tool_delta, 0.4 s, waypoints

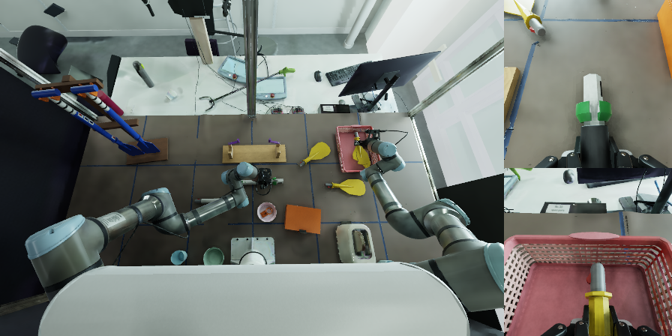R 726 1228 598, -2 83 56, 100 1 2, 26. L 96 1249 321, 47 88 0, 2 -1 -100, 37. Camera 1276, -1 95 32, 100 1 0

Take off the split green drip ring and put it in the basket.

R500501500500500500474 L499502500500500500463
